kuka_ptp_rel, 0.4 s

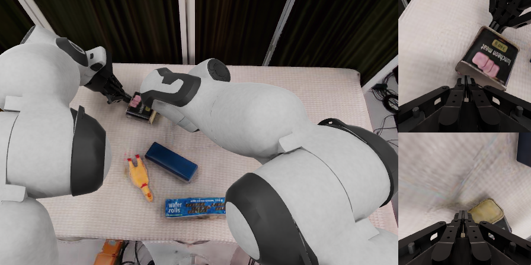R joints 22 41 9 -105 52 159 75, 596 119 32, 12 49 -86, -66 68 30, 1. L joints -13 45 26 -98 -59 114 73, 628 247 35, -3 -56 -83, -94 -26 21, 1. Camera 180 2 852, 38 -1 -93, 4 -100 2

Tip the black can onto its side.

R: PTP_REL {A1 0.05, A2 0.07, A3 -0.11, A4 0.12, A5 -0.04, A6 -0.17, A7 0.03}
R: GRIP(0.0)
L: PTP_REL {A1 0.21, A2 -0.10, A3 -0.20, A4 -0.04, A5 -0.06, A6 0.01, A7 0.20}
L: GRIP(0.0)
